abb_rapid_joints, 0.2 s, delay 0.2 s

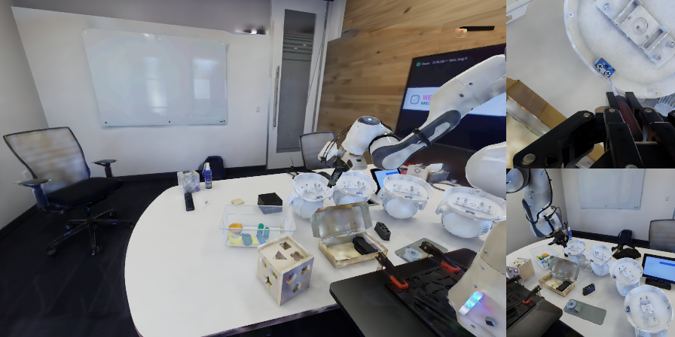R joints -69 40 65 -132 -89 152 -159, 580 14 263, 41 1 -91, 60 -75 26, 14. Camera -150 634 655, 89 -29 -35, -29 -96 3
MoveAbsJ [-69.1,40.5,64.6,-132.1,-88.5,152.0,-159.2], vmax, fine, tool0;
g_MoveTo 13.7;

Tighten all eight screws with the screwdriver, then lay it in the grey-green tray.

MoveAbsJ [-65.9,41.4,61.9,-130.4,-89.8,152.2,-157.9], vmax, fine, tool0;
g_MoveTo 0.0;
